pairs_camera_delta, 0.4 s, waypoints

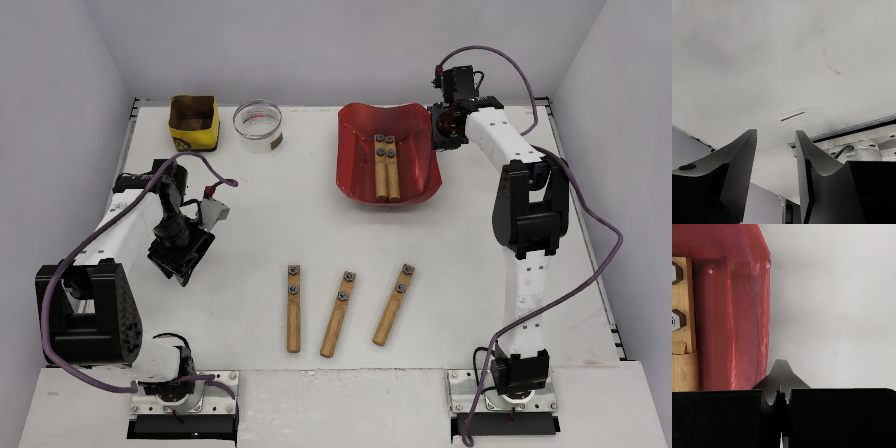R 245 -183 1123, -5 -7 100, 100 -8 4, 0. L -316 100 946, -1 50 87, 86 44 -25, 34. Camera 978, 0 -49 -87

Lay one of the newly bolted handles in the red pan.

R: position x=+16 y=-5 z=-65 rotation rx=+0.0 ry=+0.2 rz=+0.5 grip=+40 | L: grip=+1
